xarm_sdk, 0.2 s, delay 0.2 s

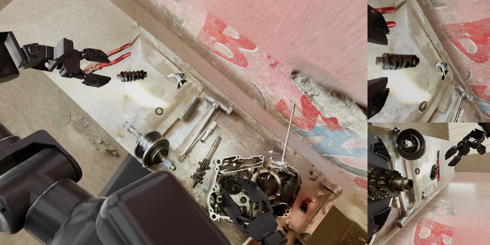R 209 -125 182, 37 86 -36, 92 -39 2, 47. L 302 446 102, 48 -57 -66, -77 -64 -1, 54. Camera 179 36 1007, 13 9 -99, 56 -83 0
right.set_servo_cartesian([209.3, -124.9, 181.8, 176.7, -68.9, 70.2])
right.set_gripper_position(480)
left.set_servo_cartesian([302.0, 445.8, 102.1, -179.4, -48.3, -50.5])
left.set_gripper_position(554)

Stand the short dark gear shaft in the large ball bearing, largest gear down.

right.set_servo_cartesian([208.2, -124.6, 165.7, 177.6, -70.0, 69.4])
right.set_gripper_position(0)
left.set_servo_cartesian([302.1, 445.9, 102.1, -179.3, -48.3, -50.6])
left.set_gripper_position(561)
